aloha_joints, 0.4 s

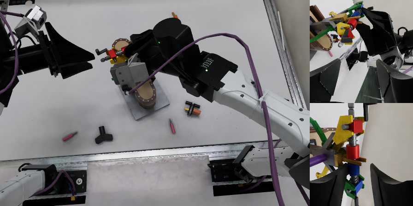R joints 44 82 70 -15 -10 -78, 328 7 268, 51 74 -44, 48 18 86, 40. L joints -4 70 62 -22 59 -46, 276 125 299, 38 -89 -26, -18 -34 92, 66. Camera -30 -28 804, 33 -1 -94, -7 -100 -1
[-0.069, 1.227, 1.083, -0.386, 1.033, -0.810, 0.77, 0.770, 1.428, 1.224, -0.260, -0.172, -1.357, 0.47]

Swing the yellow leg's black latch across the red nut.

[-0.069, 1.227, 1.083, -0.386, 1.033, -0.810, 0.78, 0.758, 1.347, 1.204, -0.333, -0.184, -1.362, 0.48]
